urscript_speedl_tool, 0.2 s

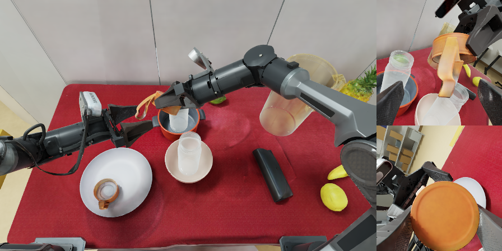R -39 422 321, -87 49 -7, 39 77 50, 67. L -105 446 298, 87 15 47, 48 -45 -75, 90. Camera 702, 2 85 53, 100 -2 0

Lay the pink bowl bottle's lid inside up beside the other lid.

speedl(in_tool([0.045, -0.008, 0.028, 0.15, 0.12, 0.62]), a=5) # right
rq_move(122) # right
speedl(in_tool([0.081, -0.024, -0.025, 0.14, 0.26, -0.48]), a=5) # left
rq_move(25) # left
